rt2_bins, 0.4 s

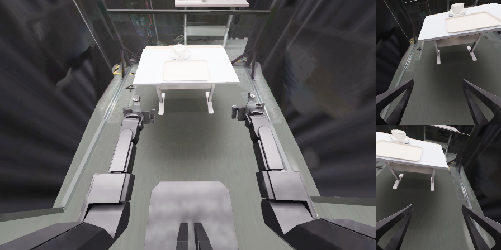R 617 -273 137, 87 -9 -49, -1 -98 17, 99. L 608 266 114, 84 8 -53, 0 -99 -15, 99. Base. Camera 219 27 630, 50 -1 -87, 0 -100 1

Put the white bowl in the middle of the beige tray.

0 128 128 128 128 128 128 2 128 128 128 128 128 128 2 144 128 128
